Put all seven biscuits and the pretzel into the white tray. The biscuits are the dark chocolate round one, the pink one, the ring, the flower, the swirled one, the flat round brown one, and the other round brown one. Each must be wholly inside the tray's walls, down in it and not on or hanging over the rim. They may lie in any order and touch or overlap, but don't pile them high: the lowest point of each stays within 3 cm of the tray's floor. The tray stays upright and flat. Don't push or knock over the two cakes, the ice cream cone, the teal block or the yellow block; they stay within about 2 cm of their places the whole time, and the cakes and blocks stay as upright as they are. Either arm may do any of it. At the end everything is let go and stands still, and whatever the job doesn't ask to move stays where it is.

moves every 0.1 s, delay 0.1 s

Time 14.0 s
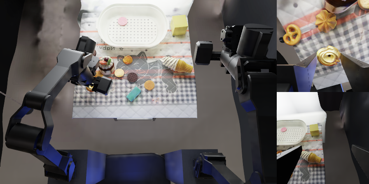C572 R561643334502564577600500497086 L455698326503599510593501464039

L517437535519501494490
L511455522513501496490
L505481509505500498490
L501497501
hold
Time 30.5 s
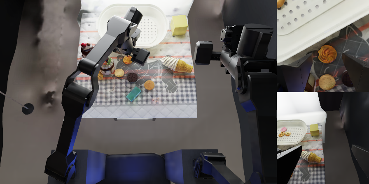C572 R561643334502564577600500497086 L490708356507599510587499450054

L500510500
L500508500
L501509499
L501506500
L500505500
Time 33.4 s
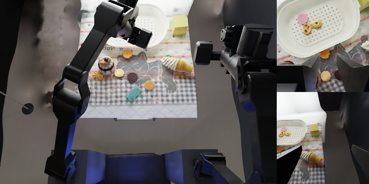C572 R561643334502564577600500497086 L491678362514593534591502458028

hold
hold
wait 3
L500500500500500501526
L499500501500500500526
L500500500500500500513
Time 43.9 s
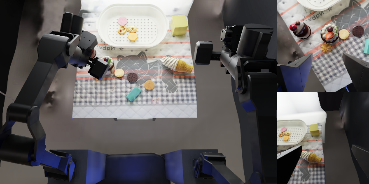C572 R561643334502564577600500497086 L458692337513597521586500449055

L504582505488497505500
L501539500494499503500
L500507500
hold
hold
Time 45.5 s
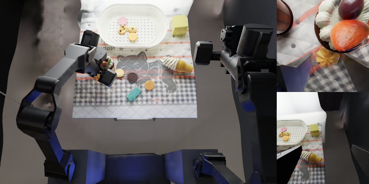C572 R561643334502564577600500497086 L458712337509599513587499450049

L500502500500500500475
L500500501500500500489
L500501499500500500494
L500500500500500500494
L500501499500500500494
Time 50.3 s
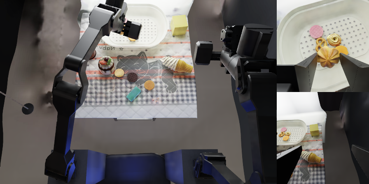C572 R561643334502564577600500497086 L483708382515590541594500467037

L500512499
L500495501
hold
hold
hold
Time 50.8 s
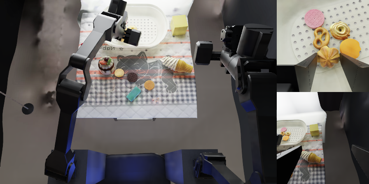C572 R561643334502564577600500497086 L483708382515590541594499467037

L500502499500500500519
L501503499500500500519
L500502500500500500512
hold
hold
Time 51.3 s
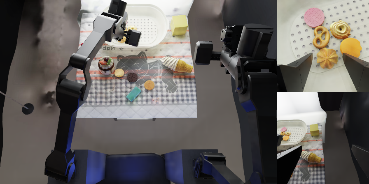C572 R561643334502564577600500497086 L483709382515590541594499467056

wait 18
L493491501500499500500
L474472499501495500500
L450447495502491500500
L429430486502487500500
L420422474502485500500
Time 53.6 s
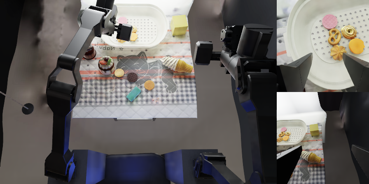C572 R561643334502564577600500497086 L462686379510589545598499480056

L421425464503484499500
L431435458503485499500
L447451460502488500500
L469471473500493500500
L488489488
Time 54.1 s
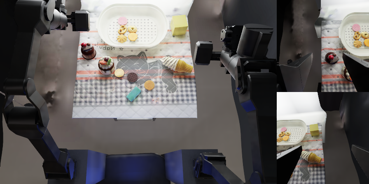C572 R561643334502564577600500497086 L436660363501587549600500500056

L497499498
hold
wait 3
R497502503499498500500
R487507510497494499500
R473514519494489497500
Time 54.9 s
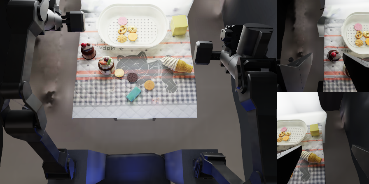C572 R560644336500565576600500500086 L435660363500587549600499500056

R457524526491482496500
R445532529490478495500
R432541529488474494500
R422549525487471493500
R415555517487469493500
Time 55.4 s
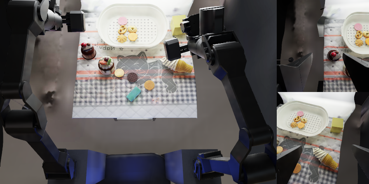C572 R526665349477580555589495544086 L435660363501587548600499500056

R413561507488469492500
R415563497489470492500
R419563487489472493500
R429558481491474494500
R442551480493478495500
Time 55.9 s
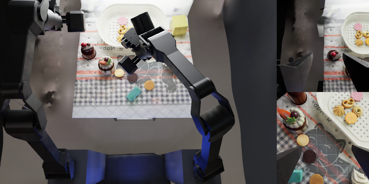C572 R490693345468591527560498580086 L435660363501587548600499500056

R459539482495484496500
R476524488497491497500
R491510495499497499500
hold
hold
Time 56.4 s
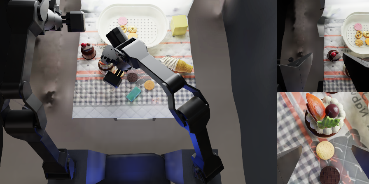C572 R479704340468593518547500588086 L435660363501587548600499500056

hold
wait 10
R500505499499499500468
R501509498499499499468
R501510497499500499481
R501510498
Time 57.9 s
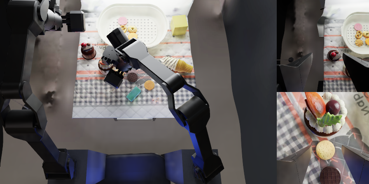C572 R479707339468593517547500588054 L435660363501587549600499500056

R500510500
R499510500
R499509500
R500505500
R500505499
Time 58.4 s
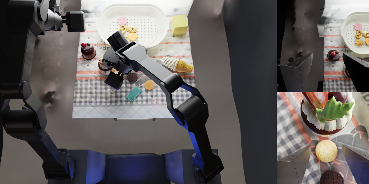C572 R479710339468593517547500588054 L435660363501587549600499500056

R500504499
R500503500500500500475
R500502500500500500475
R500502500500500500488
R500501500500500500493
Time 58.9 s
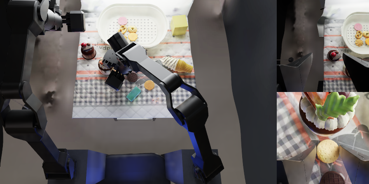C572 R479711339468593517547500588037 L435660363501587549600499500056

R501501500500500500493
R500501499500500500493
R501495497
R502489497
R502485496
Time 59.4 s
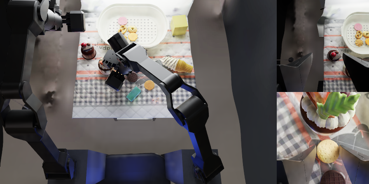C572 R479709338468593517547500588037 L435660363501587549600499500056

R503485497
R501491498
R500497500
hold
hold
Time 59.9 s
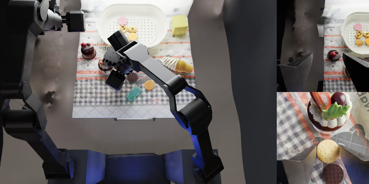C572 R480706338468593517547500588037 L435660363501587549600499500056

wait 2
R512489520503508502490
R543463562510525506490
R574440592517539510490
R572444576515535509490
R538473534507517505504
R505494505501503501500
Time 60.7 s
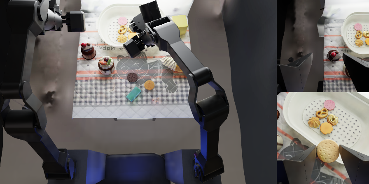C572 R504687367473584547581493558036 L435660363501587549600499500056

R498501499500499500490
hold
hold
R500499499500500500504
hold
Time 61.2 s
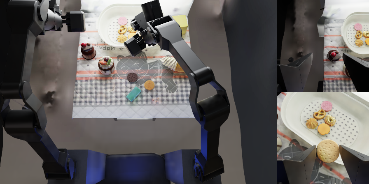C572 R504687367473584547581494559036 L435660363501587549600499500056

hold
R500501500500500499490
hold
R499503510501503501490
R499509534505510503504
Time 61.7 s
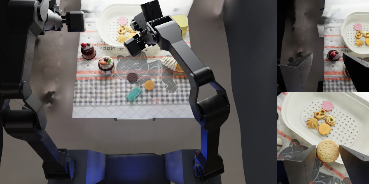C572 R503687368473584547581493559036 L435660363501587549600499500056

R498518560509518506500
R502527575511524509490
R505531574512526510490
R506529561511522510490
R505520538508515507504
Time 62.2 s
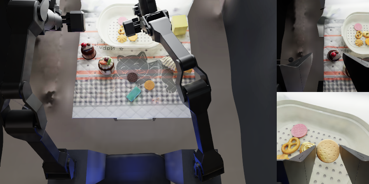C572 R505703401486570570598499521036 L435660363501587549600499500056

R502509516503506503500
R500500504501501501490
R499497500
hold
R499500500500500500504
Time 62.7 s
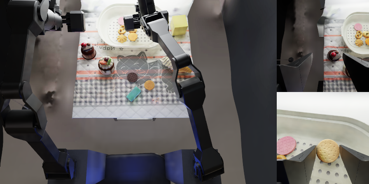C572 R505704403486568572598501519036 L435660363501587549600499500056

hold
hold
R500501500500500500490
hold
hold
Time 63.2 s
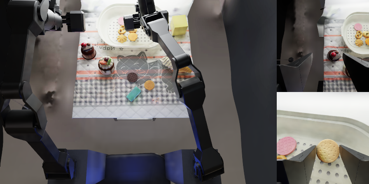C572 R505704404486568572598501519036 L435660363501587549600499500056

R501500500500501500504
hold
R500500500500500500490
hold
hold
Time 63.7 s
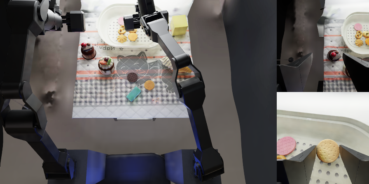C572 R505704404487568572598500518036 L435660363501587549600499500056

R500500499500500500504
hold
hold
R499499500500500500490
hold
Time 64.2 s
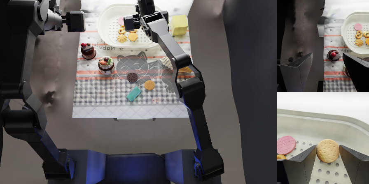C572 R505704403487568572598500518036 L435660363501587549600499500056

hold
R500500500500500500504
hold
R500502500500500500522
R500503501500500500521
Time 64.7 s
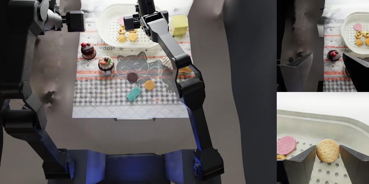C572 R505704403487568572598500518052 L435660363501587549600499500056

R500502501500500500513
hold
hold
hold
R494497490498498499500
R483489467492495498500
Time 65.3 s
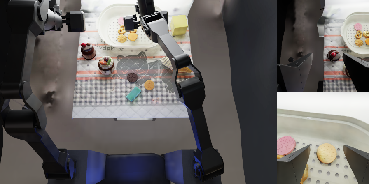C572 R505704403487569571598500518058 L435660363501587549600499500056

R470478437486490496500
R467472413481487495500
R475473404481487494500
R486477411483489494500
R494487440489493496500
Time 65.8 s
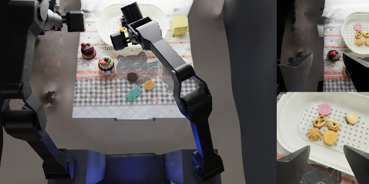C572 R492690361482588544592500539058 L435660363501587549600499500056

R499494474495497498500
R500499494
hold
hold
hold
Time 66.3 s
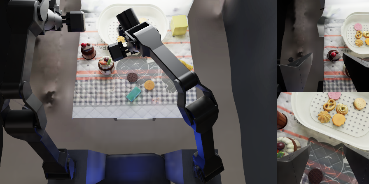C572 R492689357482589542592500540058 L435660363501587549600499500056

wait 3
R498513487494498498500
R499541456479495490500
R502556430468492484500
R504546436471493486500
R503520469486497494500
R501503494497500499500
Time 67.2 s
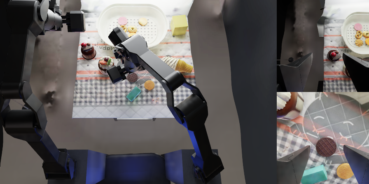C572 R493706334496600506588501548058 L435660363501587549600499500056

hold
hold
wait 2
R500504501
R500510500
R500511500
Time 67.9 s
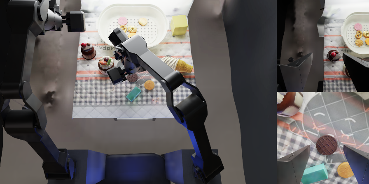C572 R493707335496600506588501547058 L435660363501587549600499500056

R500510500
R501509500
R500508499
R500506500
R500504500
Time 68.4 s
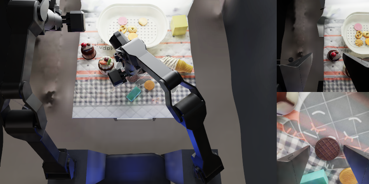C572 R493711335496600506588500547058 L435660363501587549600499500056

R501503499500500500475
R500502499500500500475
R499500500500500500488
R500500500500500500492
R500500500500500500492
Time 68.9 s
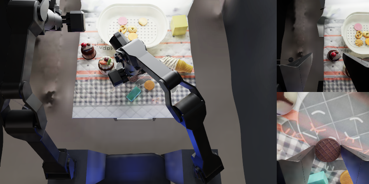C572 R493712335496600506588500547040 L435660363501587549600499500056

R501501499499500499492
R500494500
R499488500
R500484500
R500486499
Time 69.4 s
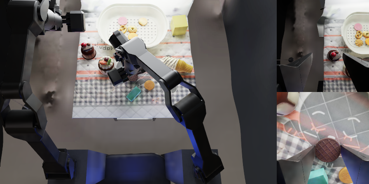C572 R493708334497600506588500547040 L435660363501587549600499500056

R500492500
R500498500
hold
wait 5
R499477527511504505490
R501426575532513514490
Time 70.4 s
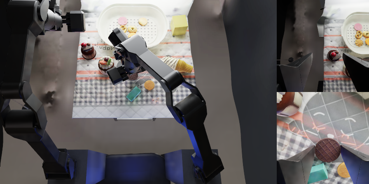C572 R493701341493598516590500544040 L435660363501587549600499500056

R507405586538517516490
R507440548522510510490
R502486510505502502490
R499505499
hold
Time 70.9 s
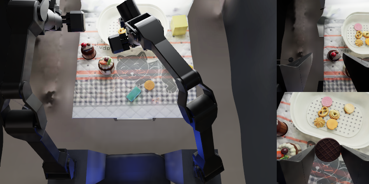C572 R494681359485589543595500532040 L435660363501587549600499500056

hold
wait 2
R501506511502503500490
R505521538505508501490
R514541567509514502490
R525554580511517503490
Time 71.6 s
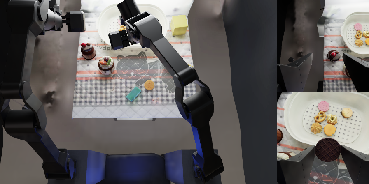C572 R498693377490585552598499520040 L435660363501587549600499500056

R529552571511516503490
R522538546507511502490
R510516519503505501490
R501502504
hold
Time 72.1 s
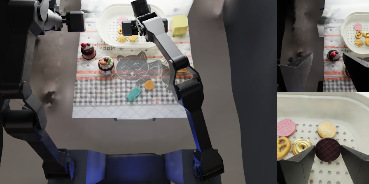C572 R505705393496580560600500507040 L435660363501587549600499500056

hold
hold
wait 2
R500501500500500500517
R500504499500500500517
R500504500500500500513
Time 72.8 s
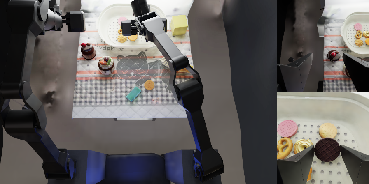C572 R505706393495580560600500507058 L435660363501587549600499500056

R500503500
hold
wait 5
R499496494499499500500
R497484478496495498500
R496472458494490497500
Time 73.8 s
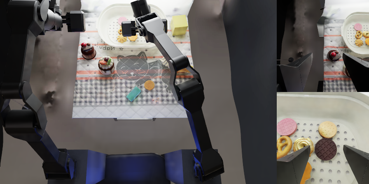C572 R505702387495582557599499511057 L435660363501587549600499500056

R496464442493487497500
R500468435492487496500
R503475441493488497500
R503485459495492498500
R502494482498497499500
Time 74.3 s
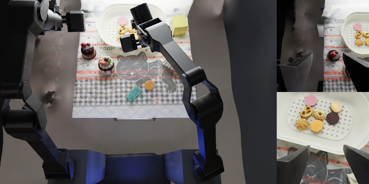C572 R505689362488588546596497529057 L435660363501587549600499500056

R501499496
hold
hold
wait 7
R502515480492496497500
R509546430473487490500
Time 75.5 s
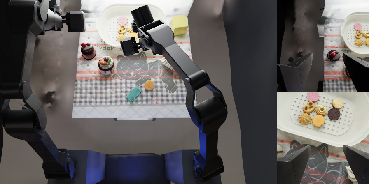C572 R505689360489589544595497530057 L435660363501587549600499500056

R519562388458480484500
R520548398463483486500
R512519450482493494500
R503502490496499499500
hold
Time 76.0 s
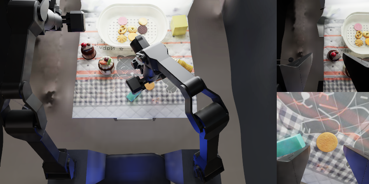C572 R512706325500600500587500550057 L435660363501587549600499500056

hold
hold
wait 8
R500505500
R500509499
R500510500
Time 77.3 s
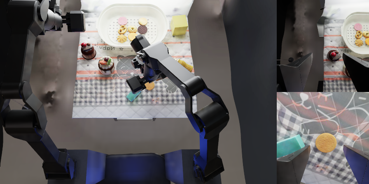C572 R512708325500600500587500550057 L435660363501587549600499500056

R500509500
R500509500
R500507500
R500504500
R500503500
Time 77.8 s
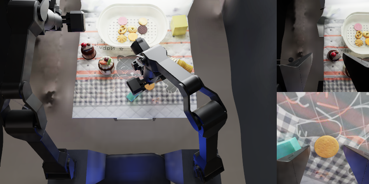C572 R512711325500600500587500550057 L435660363501587549600499500056

R500502500500500500474
R500501500500500500474
R500501500500500500488
R500501499500500500493
R500500500500500500493
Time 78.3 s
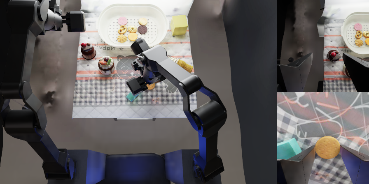C572 R512712325500600500587500550039 L435660363501587549600499500056

R500500500500500500493
R500494500
R501488500
R500485500
R499487499
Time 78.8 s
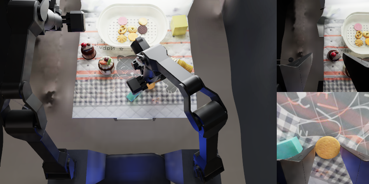C572 R512708325500600500587500550039 L435660363501587549600499500056

R499492500
R500497500
hold
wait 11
R497497511504501502490
R490490538512505505490
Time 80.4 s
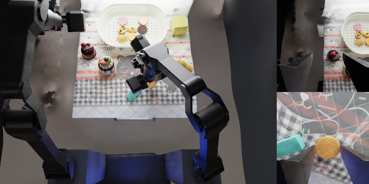C572 R511706326499600501587500550039 L435660363501587549600499500056

R485477570521510510490
R484464590528513513490
R488456593529513514490
R494457578525512512504
R498469550517508508500
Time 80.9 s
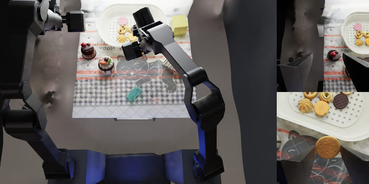C572 R505689368484587546595501531038 L435660363501587548600499500056

R500487520507504503490
R500498504
R499500499
R500500500500500500504
hold
